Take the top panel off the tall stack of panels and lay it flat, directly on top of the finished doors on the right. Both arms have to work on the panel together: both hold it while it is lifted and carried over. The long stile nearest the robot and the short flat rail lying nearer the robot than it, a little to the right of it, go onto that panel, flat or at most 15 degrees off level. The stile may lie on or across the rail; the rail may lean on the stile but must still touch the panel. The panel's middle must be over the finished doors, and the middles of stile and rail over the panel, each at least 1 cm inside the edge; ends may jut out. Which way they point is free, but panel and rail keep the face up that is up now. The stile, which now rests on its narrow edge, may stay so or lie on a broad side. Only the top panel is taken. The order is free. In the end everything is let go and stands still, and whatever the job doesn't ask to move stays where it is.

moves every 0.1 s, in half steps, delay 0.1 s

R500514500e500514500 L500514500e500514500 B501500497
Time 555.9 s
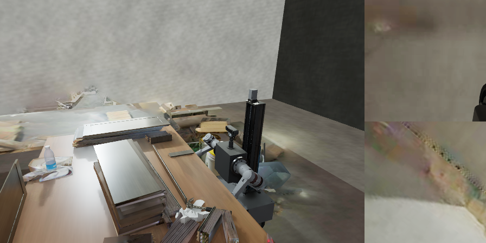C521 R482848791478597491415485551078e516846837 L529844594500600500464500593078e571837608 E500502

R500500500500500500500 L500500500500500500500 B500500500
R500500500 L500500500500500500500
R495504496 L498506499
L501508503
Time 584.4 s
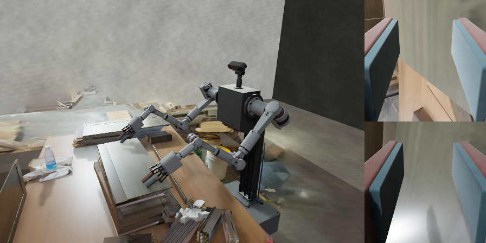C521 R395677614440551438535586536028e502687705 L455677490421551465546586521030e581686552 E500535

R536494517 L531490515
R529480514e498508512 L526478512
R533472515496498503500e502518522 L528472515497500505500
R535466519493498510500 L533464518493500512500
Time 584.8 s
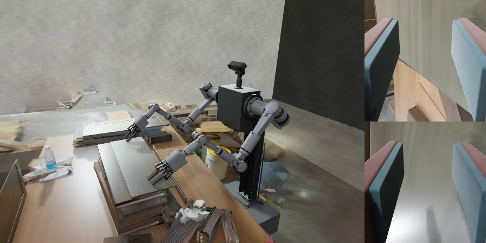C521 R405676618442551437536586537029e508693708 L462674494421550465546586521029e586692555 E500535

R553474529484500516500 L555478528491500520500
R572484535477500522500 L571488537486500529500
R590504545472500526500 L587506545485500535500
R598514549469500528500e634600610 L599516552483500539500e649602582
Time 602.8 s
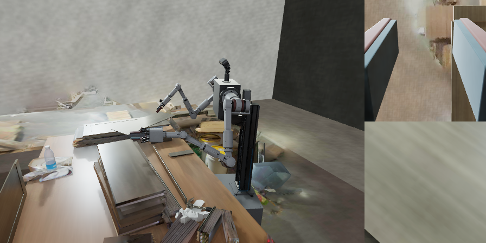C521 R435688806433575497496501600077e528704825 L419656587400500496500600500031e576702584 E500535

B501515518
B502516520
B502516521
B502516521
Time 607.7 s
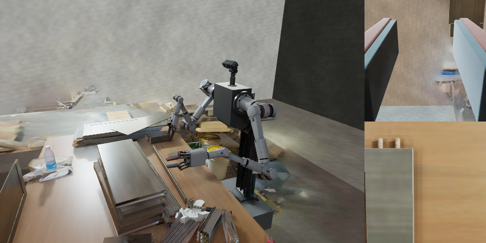C521 R475711699474596490467500594077e521706747 L480656502407500464500600500031e629702550 E500535

R599560489507500481500
R587552491506500483500e542518508
R562536496504500489500e518512513
R534522500503500493500
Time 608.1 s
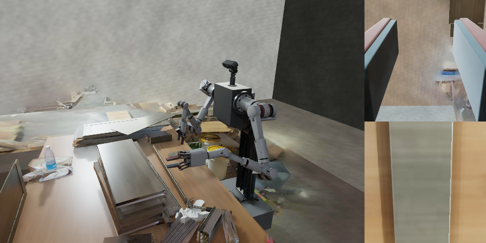C521 R496723696486599495467500594077e533711746 L480656502407500464500600500031e629702550 E500535

R517512500
R504502500
hold
hold
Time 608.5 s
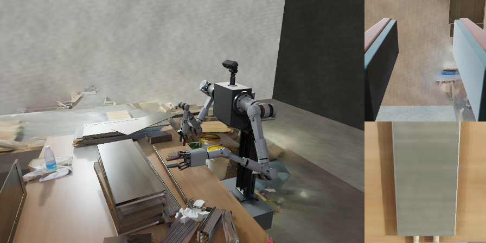C521 R499725696489599496467500595077e535712747 L480656502407500464500600500031e629702550 E500535

R500514500
R501526498
R498544499
R496560499e510518540
R497566501e509518544
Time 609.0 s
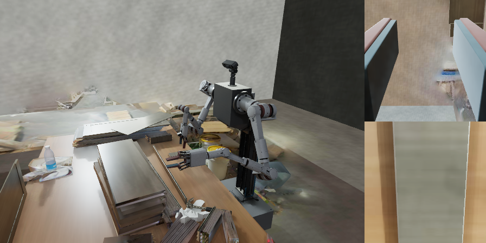C521 R499732695489599495467501595077e538714750 L480656502407500464500600500031e629702550 E500535

R495564502
R497550503
R499536502
R499520502
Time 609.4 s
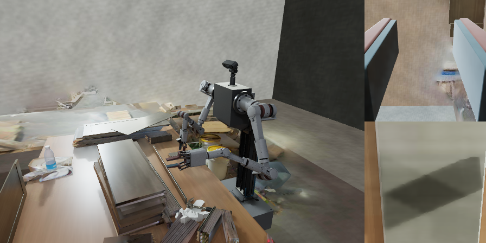C521 R498744695489599496467501595077e540717757 L480656502407500464500600500031e629702550 E500535

R499510502e491502512
R500504500500500500478e490500509
R499502502502500501478
R500500500500500500485
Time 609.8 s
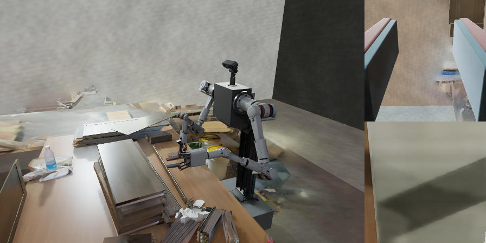C521 R498747695490599496467500595066e540718759 L480656502407500464500600500031e629702550 E500535

R500500500500500500495
R500500500500500500495
R500500500500500500495
R500500500500500500505
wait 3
R500490500
R500482500
R498456499
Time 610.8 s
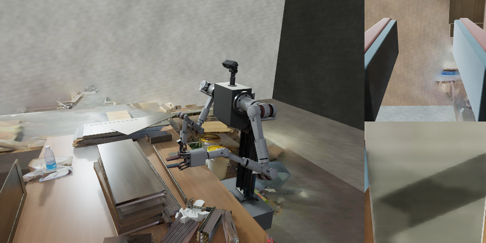C521 R498746696490599497467500595062e539717758 L480656502407500464500600500031e629702550 E500535

R499432497
R498416495
R497408497e442466461
R495426496e447470471
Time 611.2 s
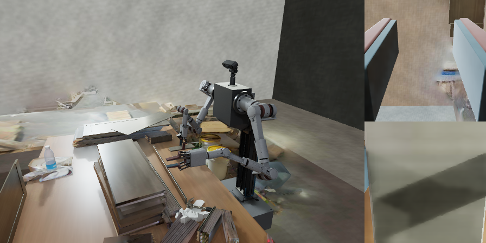C521 R498729696490599497468499595062e532713752 L480656502407500464500600500031e629702550 E500535

R495448496
R499476497
R499494497
hold
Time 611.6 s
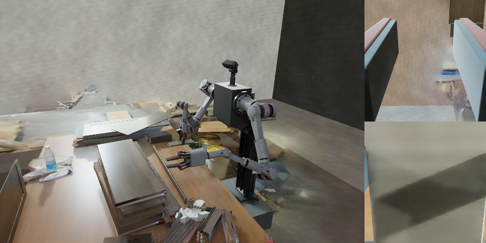C521 R498722696489599497467499595062e526709748 L480656502407500464500600500031e629702550 E500535

hold
R488492504500498500500
R474484507500496500500
R449470517500494500500
R429458524500492500500
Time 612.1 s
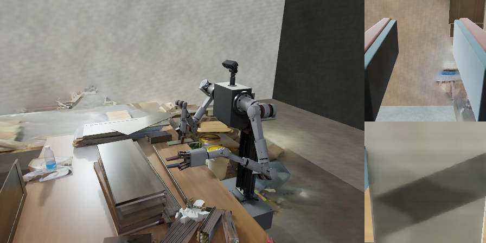C521 R494719696490599496465500594062e522707748 L480656502407500464500600500031e629702550 E500535

R409450536499490502500
R399444545499488502500
R395446556500488500500
R398452564500488500500e415454553
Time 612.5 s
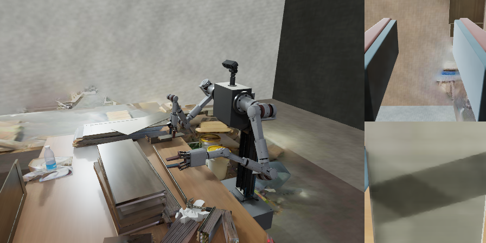C521 R472708706490599495455500589062e504699754 L480656502407500464500600500031e629702550 E500535

R403456574499488502500
R405460581501488503500
R411466588502488501500
R415470592500488500500
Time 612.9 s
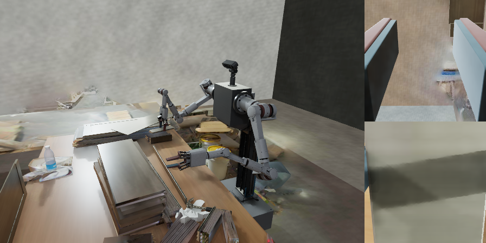C521 R454700720490599494446500584062e491691766 L480656502407500464500600500031e629702550 E500535

R421474600500488500500
R428480605500488500500
R431488608500488500500
R435492612500486500500
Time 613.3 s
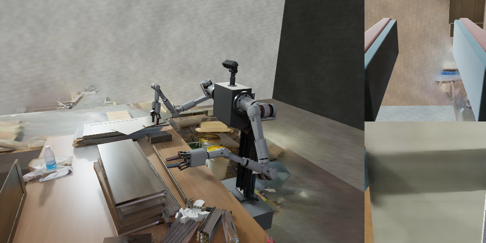C521 R438696741491599493437500578062e483684783 L480656502407500464500600500031e629702550 E500535

R442500617500486500500
R446508618500484500500e502486578
R453518617501484498500e508492574
R460526611500486500500
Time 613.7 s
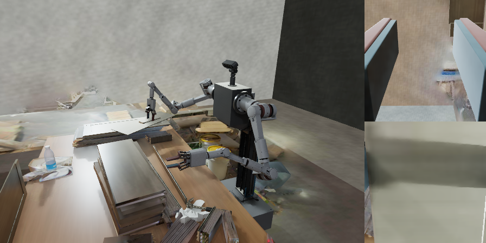C521 R425696766492599491427500568062e481681801 L480656502407500464500600500031e629702550 E500535

R470530594500488500500
R480534574501490498500
R487532544501494498500
R495530524
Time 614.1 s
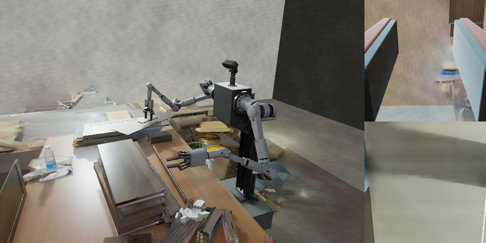C521 R418703783493599490421501561062e485680814 L480656502407500464500600500031e629702550 E500535

R498526510
R501522503
R500514500
R500510500
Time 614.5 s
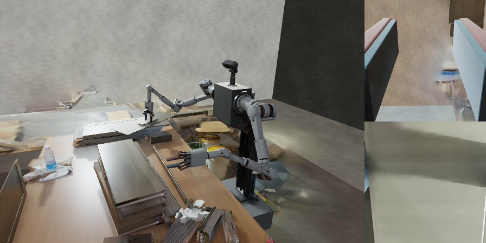C521 R418708785494599491421501561062e487682816 L480656502407500464500600500031e629702550 E500535

R500504500500498500518
R500500500499498502518
R500500500500500500513
hold
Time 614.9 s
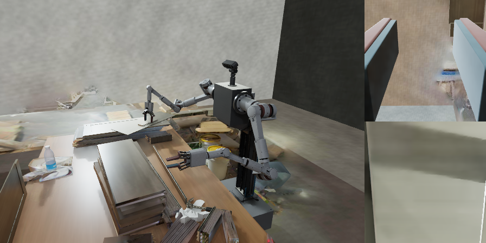C521 R418709785493599490420501560076e487683816 L480656502407500464500600500031e629702550 E500535

hold
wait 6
R502490501
R500482500
R498468493
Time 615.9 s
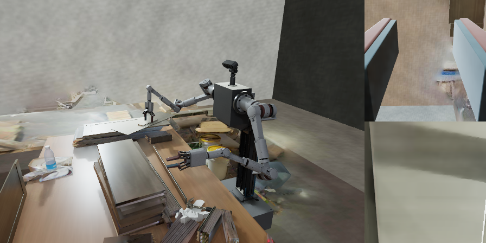C521 R418707785494599490420501560077e486681815 L480656502407500464500600500031e629702550 E500535

R501456487499498502500
R501452460496492500500
R502454434494488498500
R505464399490480498500
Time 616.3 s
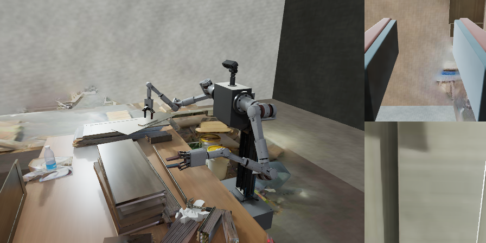C521 R419699780494599488418502557077e482678811 L480656502407500464500600500031e629702550 E500535

R509474375488476498500
R514482364486476497463
R517486356486474497463
R522492359485474499473e494502404
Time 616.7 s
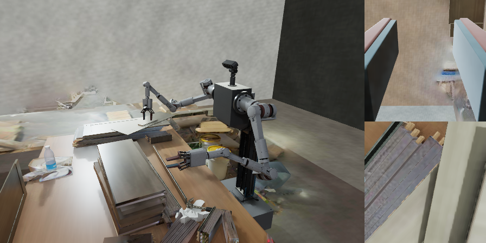C521 R421694750501597478409510540049e478676794 L480656502407500464500600500031e629702550 E500535

R524496359485474499491e502506406
R529502357485474499500
R532506360485476501500
R538512362485476501500
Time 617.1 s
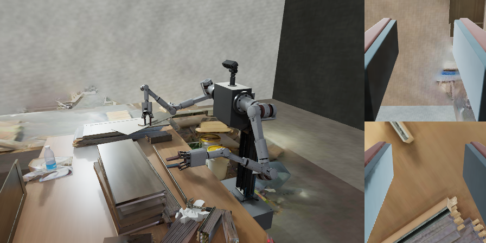C521 R426694723505595468403513523040e478677778 L480656502407500464500600500031e629702550 E500535

R542516364485476501500
R546524368485476501500
R550528369485476501500
R552534374485478501500
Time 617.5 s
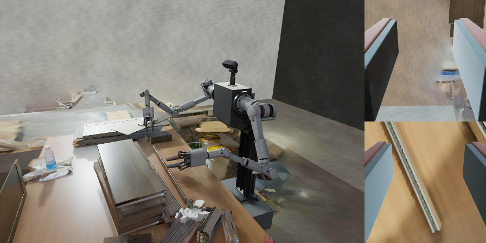C521 R434697694510590458401513503040e483680763 L480656502407500464500600500031e629702550 E500535

R557538374484478502500e545524434
R561544380484476502500e550528438
R567548382484478502500
R568556389483480504500
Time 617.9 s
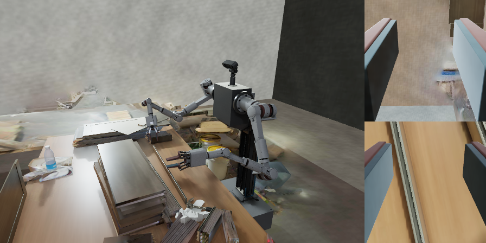C521 R448707663516584449402509483040e493686749 L480656502407500464500600500031e629702550 E500535

R574562396481478504500
R568560413486480503500
R561556425488484504500
R543538448490490503500
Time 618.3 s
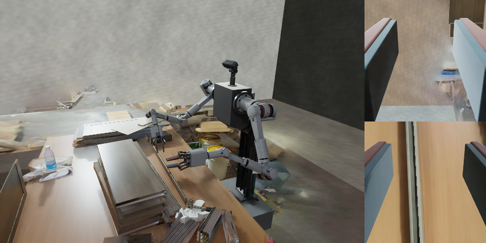C521 R460719645521579442405502469040e502692744 L480656502407500464500600500031e629702550 E500535

R531526469494494500500
R514512486
R505502498
hold
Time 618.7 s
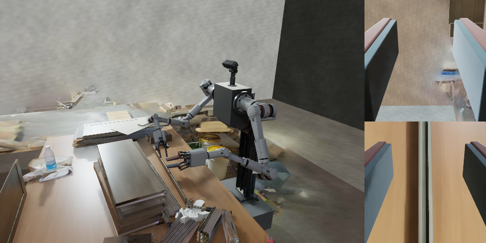C521 R465723639523577440406501465040e506695742 L480656502407500464500600500031e629702550 E500535

hold
R503510493
R506520485
R513536473
R519550462
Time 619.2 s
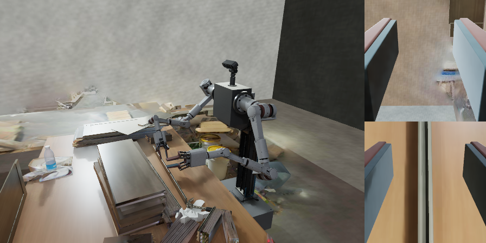C521 R466726637523576440406500465040e508695741 L480656502407500464500600500031e629702550 E500535

R521552461
R519550462501498498500e502496490
R516538470e495494496
R510528480
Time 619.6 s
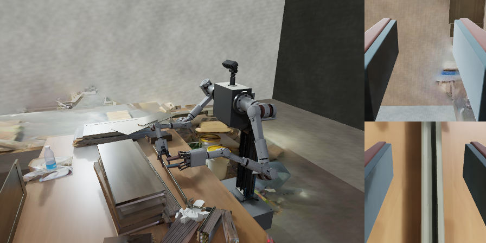C521 R470738629524577440406502465040e510695739 L480656502407500464500600500031e629702550 E500535

R505516487
R505510493
R501504498500500500469
R503500499500500500469
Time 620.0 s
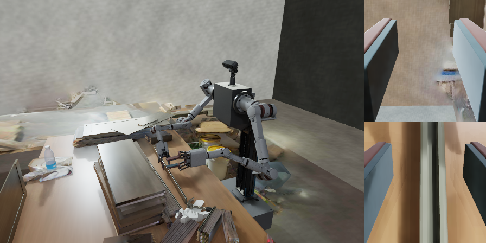C521 R471741626524576440406502465029e510695738 L480656502407500464500600500031e629702550 E500535

R500500500499500502481
hold
hold
hold
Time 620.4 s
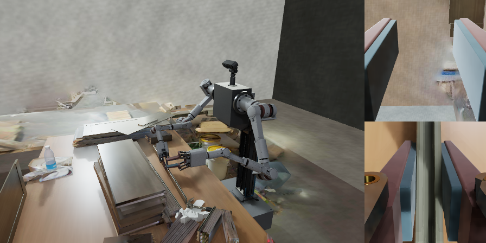C521 R471741626523577440407501464011e510695738 L480656502407500464500600500031e629702550 E500535

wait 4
R500492500
R501486498
R499470502
R499454504
R496432505
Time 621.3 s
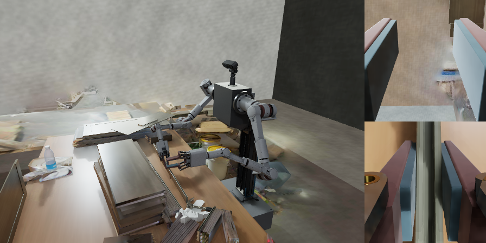C521 R472736627524577441407501464011e509694738 L480656502407500464500600500031e629702550 E500535

R495416507e467476502
R493400508e461470502
R488394515
R489404511
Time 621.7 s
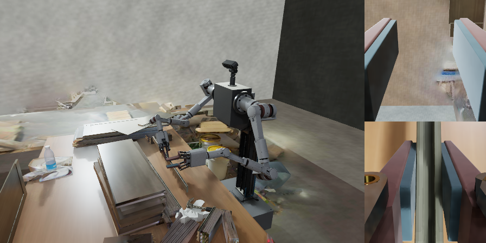C521 R472718628524577441407501464011e504690738 L480656502407500464500600500031e629702550 E500535

R493416508
R495442507
R497462503
R497482501
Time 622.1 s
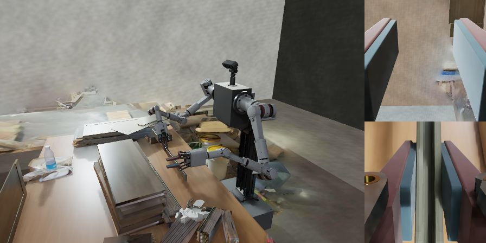C521 R470703630524577441407501464011e500685736 L480656502407500464500600500031e629702550 E500535

R498494499
hold
hold
R494496515
R489492528
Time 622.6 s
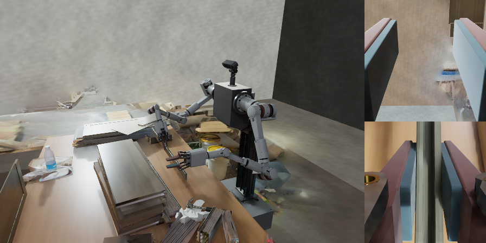C521 R470701631524577441407501464011e498684737 L480656502407500464500600500031e629702550 E500535

R477486555
R466480577500502500500
R456476597500504500500
R451474610500506500500
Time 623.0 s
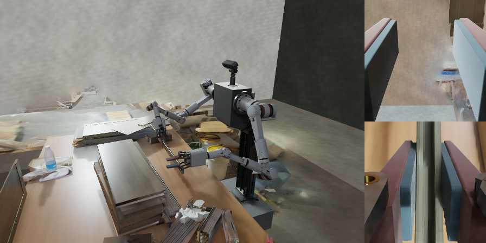C521 R465698644524577441407501464011e496686744 L480656502407500464500600500031e629702550 E500535

R447476617500508500500
R448478617500508500500
R448482617500510500500
R448484617500512500500
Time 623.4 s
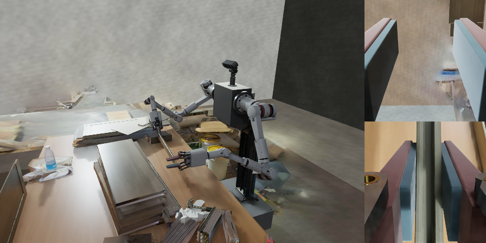C521 R454693669521577439405502469011e490687757 L480656502407500464500600500031e629702550 E500535

R448486619500514500500
R448488619500514500500e492504561
R448492619502516501500e493504562
R448492617499518502500
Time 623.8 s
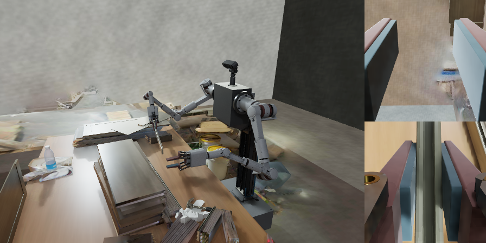C521 R444690695515577438402502479011e487689772 L480656502407500464500600500031e629702550 E500535

R450494620499520502500
R450498620500522500500
R450500620500522500500
R449502622500524500500
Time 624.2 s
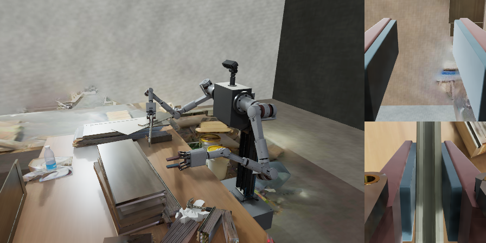C521 R433689720505577436400501494011e487689787 L480656502407500464500600500031e629702550 E500535

R450504620500526500500
R451506621501526498500
R451506621501528498500
R450508620500530500500
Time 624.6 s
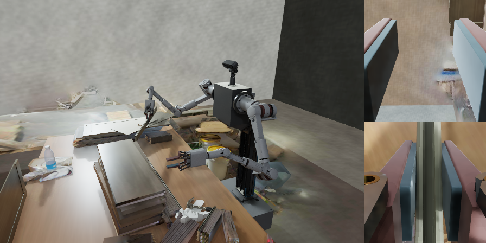C521 R422690746493577437401501513011e489689803 L480656502407500464500600500031e629702550 E500535

R451512621500532500500
R454512619502532501500
R456512614502532501500
R456514608500532500500
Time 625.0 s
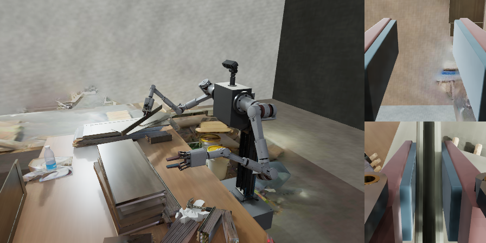C521 R411692772477577441407501536011e493689816 L480656502407500464500600500031e629702550 E500535

R463516595500528500500
R467516586500526500500
R475516565500520500500
R484518547500514500500
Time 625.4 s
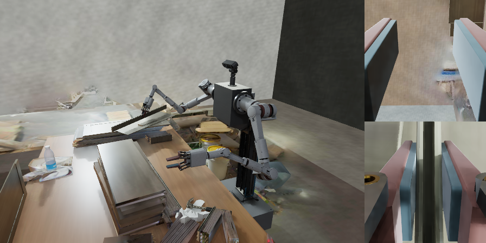C521 R403696791465577447417501555011e497689824 L480656502407500464500600500031e629702550 E500535

R490524526500508500500
R496526511
R500524504
R502520501
